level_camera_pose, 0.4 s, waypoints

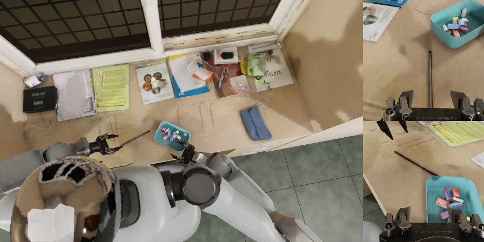R -38 1095 165, -67 64 37, 42 -8 90, 60. L -311 1113 204, 62 72 32, 47 -1 -88, 59. Camera 1193, 0 96 27, 100 0 0
R490774291433564537542492590060 L422778301562572532547499412059

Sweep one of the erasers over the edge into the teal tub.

R492771291433564537541492591060 L421776300562571533547500412060
